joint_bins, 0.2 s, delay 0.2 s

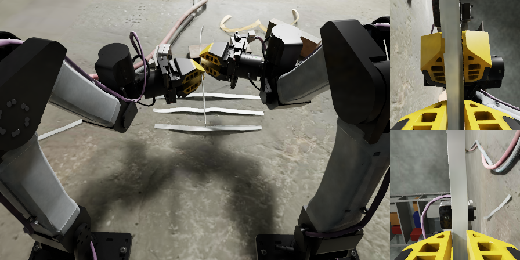R joints 8 110 49 60 -64 89, 400 -22 184, 30 95 -1, -2 0 -100, 13. L joints -15 102 36 66 56 -90, 344 -9 184, 32 -95 0, 0 0 100, 13. Camera -74 -11 564, 57 2 -82, 2 -100 -1

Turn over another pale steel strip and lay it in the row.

127 128 127 130 126 128 108 128 128 128 127 129 128 0
